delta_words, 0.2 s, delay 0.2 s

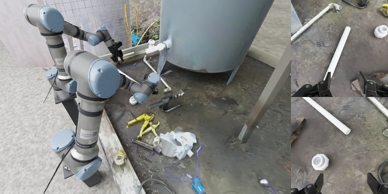R 6 806 828, -15 87 47, 99 15 4, 88. L -222 739 1173, 43 88 -20, -43 1 -90, 59. Camera 958, 0 71 70, 100 0 0

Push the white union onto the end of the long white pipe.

R left 85 down 63 near 3 tipaway 25 ccw 18 tipright 2 L right 57 down 124 away 24 cw 20 tipleft 1 close 1
